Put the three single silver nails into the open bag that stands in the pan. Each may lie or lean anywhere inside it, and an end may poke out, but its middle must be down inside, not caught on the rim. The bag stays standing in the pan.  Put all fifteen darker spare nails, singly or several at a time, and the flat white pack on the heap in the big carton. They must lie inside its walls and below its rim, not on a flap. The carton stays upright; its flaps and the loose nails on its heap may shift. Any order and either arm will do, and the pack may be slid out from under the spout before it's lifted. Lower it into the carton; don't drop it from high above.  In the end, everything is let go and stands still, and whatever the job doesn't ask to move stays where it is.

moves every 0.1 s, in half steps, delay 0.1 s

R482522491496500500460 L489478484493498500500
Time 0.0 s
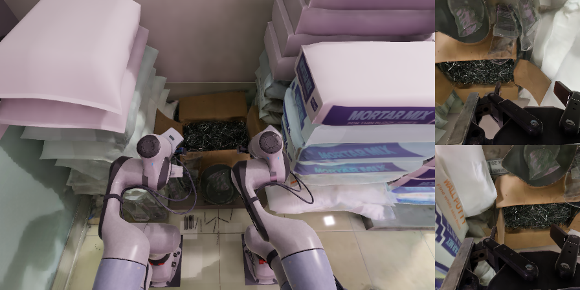C557 R542718385502589546400503498088e563674237 L450718381500588547400501497088e438676232

R462544481490500501460 L480458468488494500500
R457548478488500500460 L477450466487494499500
R444558472486500503471 L466432460486492500500
R437562469483500504487 L461424454485490502500
R433568467482502505494 L455420448482490503500
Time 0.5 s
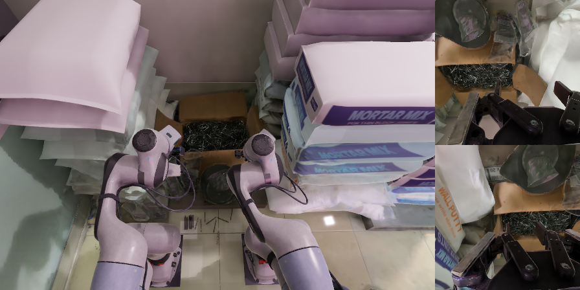C557 R537725382503591542400505497043e563673238 L449713376500592540400502495088e438676232

R429572467481502504500 L453416447480488502500
R429574467481502504500 L453414447480488502500
R429572467481500504500 L454416449480488502500
R432572466481500504500 L455418452478490500500
R432574466481502504500 L455418455477490499500
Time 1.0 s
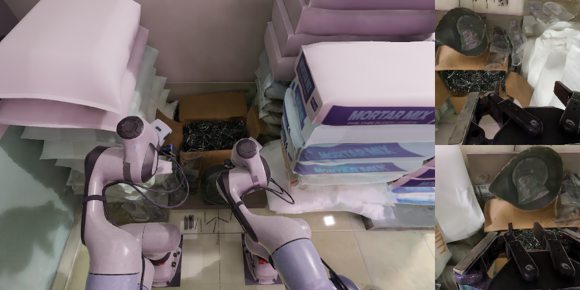C557 R526738375503595532400504497040e564669241 L443700365498595530401501490088e440675233

R432574469482502505500 L454420457477490499500
R432576469483502504500 L456420458477490499500
R432578469483502504500 L456420458477490499500
R435578468483502504500 L458420459477490499500
R436580466482502505500 L463432469481490500500
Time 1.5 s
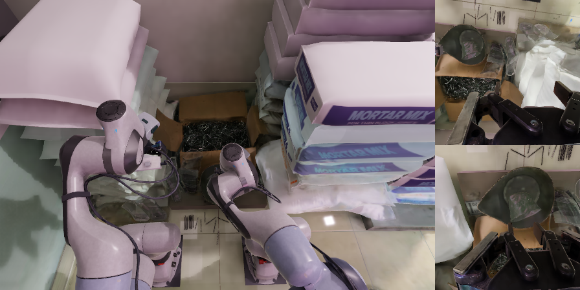C557 R516752369503598521400504497040e563664249 L436687356499598517401502484088e440671237

R440582464482502505500 L469446478485492502500
R442582465482502505500 L475458484487494501500
R444584462482502505500 L480472490490496501500
R445586460482502505500 L483480494492496502500
R445586460482502505500 L485486498494498501500
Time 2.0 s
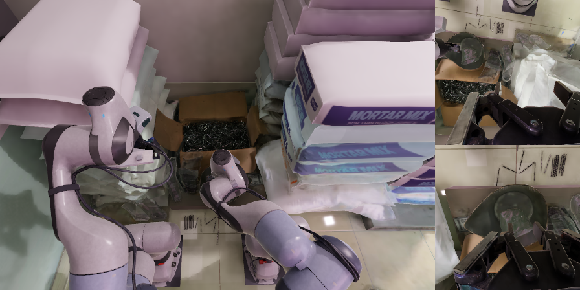C557 R507766363503599511400503496040e561657259 L433680352499599510402501481088e440667241

R448586460482504505500 L485488498
R450588459481504504500 L486488496
R453588458481504504500 L486488496
R455584459483504504500 L489490498
R458574461485504505500 L493494500
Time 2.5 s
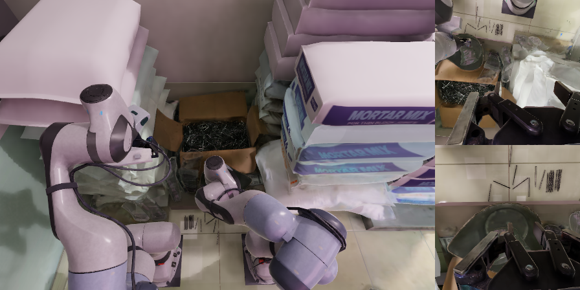C557 R501782356502600501400502496040e556652273 L432679351499600509402501480088e440666242

R462562466485504505500 L496498502
R466548471488504504500 L497500501
R469538478491504504500
R469528482492504505500
R473516490495504504500
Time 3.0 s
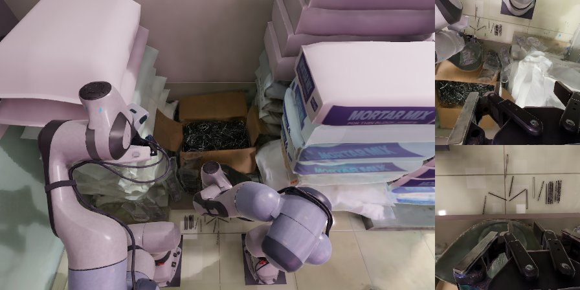C557 R497792350502600493400502496040e551649286 L431678351499600508402500480088e440665243

R475514491495504504500
R477512492497504505500
R477514492497502505500
R476518489495502504500
R476518489495504504500
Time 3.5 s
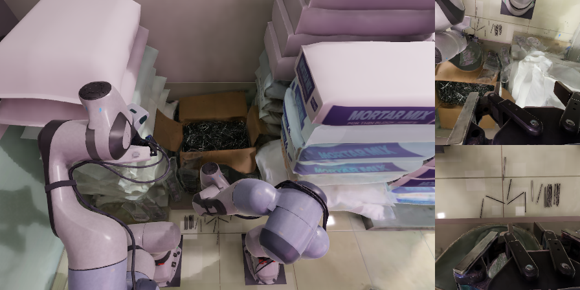C557 R496795349502600491400502496040e550649290 L431678351499600508402500480088e440665243

R478514490496504502500
R480510494
R481504497
R483502501
R485500502
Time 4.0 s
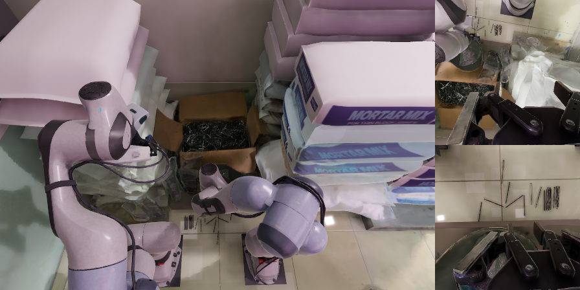C557 R495797347502599489400501497040e549649293 L431678351499600508402500480088e440665243

R487500501
R488502500
R493502500
R496502500
hold
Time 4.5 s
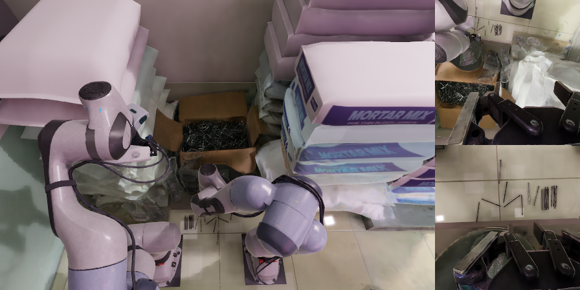C557 R493797348501599490400501498040e548649294 L431678351499600508402500480088e440665243

hold
hold
hold
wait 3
R496520481502502501481
R490540460504506500481
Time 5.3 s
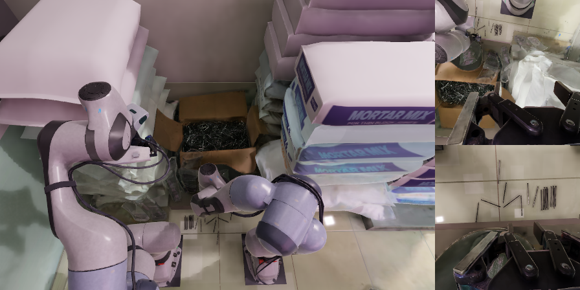C557 R493797347500599489400500498039e548649295 L431678351499600508402500480088e440665243

R490546456506508499482
R492566452506510499500
R491580461507510497500
R493588467507510497500
R491598480504512498500
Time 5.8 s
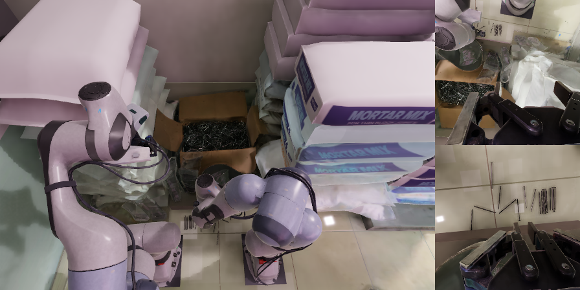C557 R489806342501600496400501504021e544650302 L431678351499600508402500480088e440665243

R491606492500512500500
R492606505498512499500e428564644
R494610510501508498500e400572609
R493606507504504498500
R495590504505500496500
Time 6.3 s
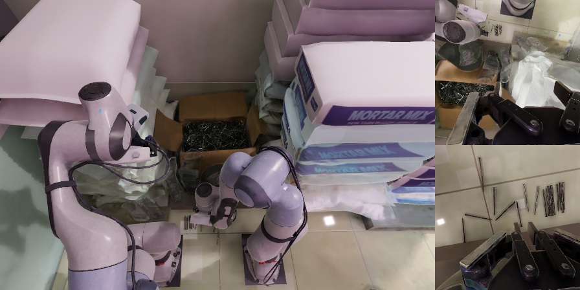C557 R488822342499600498401499513021e535658325 L431678351499600508402500480088e440665243

R496574502508496495500
R497556505509496496500
R501542506508496498500
R504534505507496497500
R505520503504494498500
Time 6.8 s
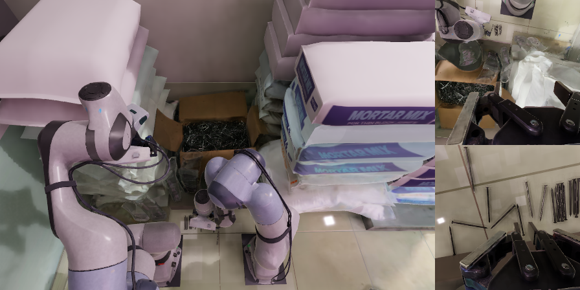C557 R487835342500600502401500514021e517668328 L431678351499600508402500480088e440665243

R508516503504494498500
R508514503504496500500
R508516503
R507518500504496498500
R508520498504496498500
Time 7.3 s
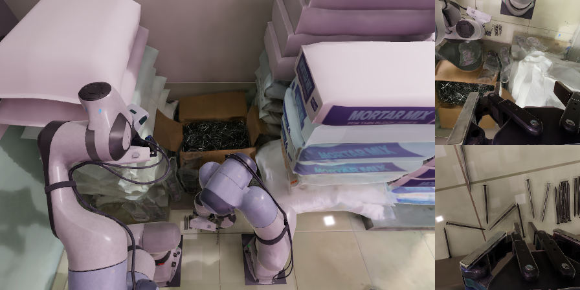C557 R486838343500600503401499514021e510672325 L431678351499600508402500480088e440666243

R507514500
R509508501
R507504500
R507500500
R506498502
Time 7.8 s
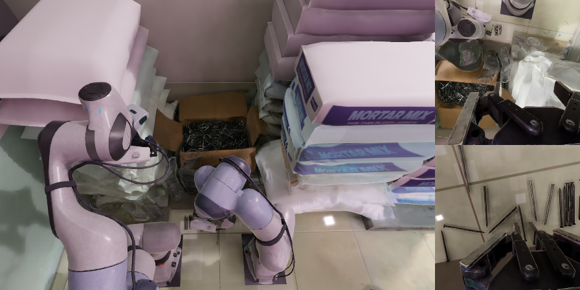C557 R487841343500600504401500513021e506675323 L431678351499600508402500480088e440666243

R507498500
R508498498
R507498497
R505498496
R505498496
